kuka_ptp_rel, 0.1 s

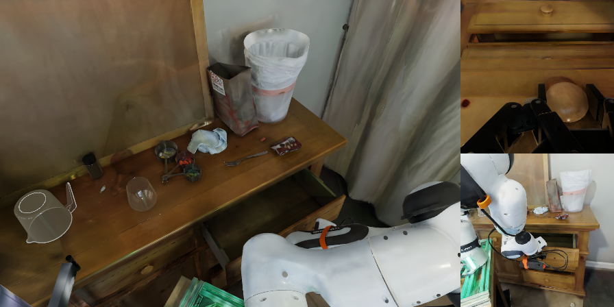R joints -61 58 26 -152 -31 203 -73, 371 12 -189, 30 46 -83, -83 55 1, 46. Camera -198 -13 860, 62 30 -73, 42 -91 -1

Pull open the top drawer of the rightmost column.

PTP_REL {A1 -1.50, A2 -0.12, A3 -0.15, A4 -0.17, A5 -0.93, A6 -0.68, A7 -0.46}
GRIP(5.7)
